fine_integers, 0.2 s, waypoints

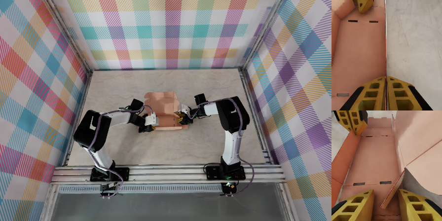R 330 -73 16, 1 85 -53, 100 -2 -1, 33. L 259 80 31, -3 -65 -76, -100 0 4, 1. Camera -162 0 963, 50 0 -86, -1 -100 -1
33000,-7253,1557,-16271,-15809,-8904,3333,25895,7992,3120,18139,-17908,6265,140

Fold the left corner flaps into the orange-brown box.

31969,-6674,2875,-15562,-15493,-9199,3316,26304,7982,3124,18259,-17940,6407,0
